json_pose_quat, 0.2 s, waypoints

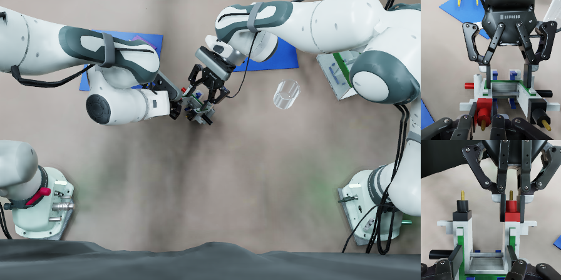R 280 42 95, -57 56 -60, 71 71 -1, 62. L 269 106 121, 40 -42 -81, -71 -70 1, 21. Camera -172 1 1146, 29 0 -96, 1 -100 1
{"right": {"position": [0.280, 0.042, 0.095], "rotation": [0.415, -0.344, -0.826, -0.165], "gripper": 0.062}, "left": {"position": [0.269, 0.106, 0.121], "rotation": [0.123, 0.878, -0.367, 0.281], "gripper": 0.021}}

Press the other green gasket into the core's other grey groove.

{"right": {"position": [0.280, 0.045, 0.093], "rotation": [0.414, -0.346, -0.825, -0.170]}, "left": {"gripper": 0.000}}
